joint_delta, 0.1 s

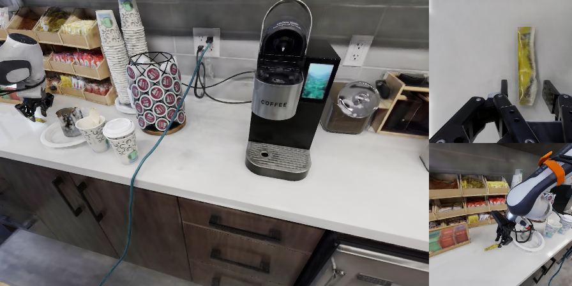R joints 17 43 12 -100 31 151 92, 599 377 28, 0 44 -90, 100 -5 -3, 45. Camera 78 -567 478, 76 24 -61, 29 -96 0

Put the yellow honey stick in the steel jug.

R504516499506501524497499
